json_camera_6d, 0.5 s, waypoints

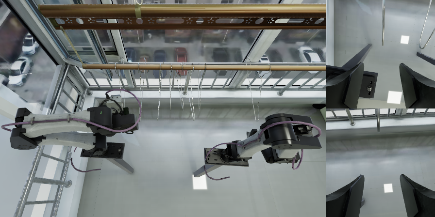R 492 134 897, 7 -61 79, 100 3 -6, 60. L -198 72 788, -5 -19 98, 99 -11 3, 60. Camera 857, 0 -46 -89
{"right": {"position": [0.492, 0.134, 0.897], "rotation": [-0.018, -0.791, -0.611, 0.998, 0.027, -0.064], "gripper": 0.060}, "left": {"position": [-0.198, 0.072, 0.788], "rotation": [-0.100, -0.976, -0.192, 0.994, -0.108, 0.029], "gripper": 0.060}}

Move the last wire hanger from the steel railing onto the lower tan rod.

{"right": {"position": [0.492, 0.133, 0.898], "rotation": [-0.015, -0.789, -0.614, 0.998, 0.027, -0.059], "gripper": 0.061}, "left": {"position": [-0.199, 0.075, 0.785], "rotation": [-0.096, -0.979, -0.177, 0.994, -0.104, 0.035], "gripper": 0.061}}
